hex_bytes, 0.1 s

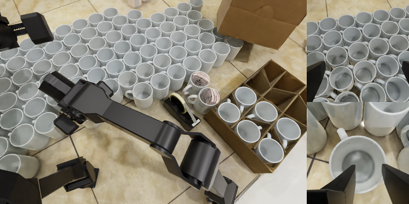R -233 509 215, -39 86 33, 64 0 77, 28. L -349 305 329, -25 68 69, 94 0 34, 86. Camera 642, 1 91 42, 100 -1 0

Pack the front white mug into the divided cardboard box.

7FC7CF879800800800AD5800800800800800800000
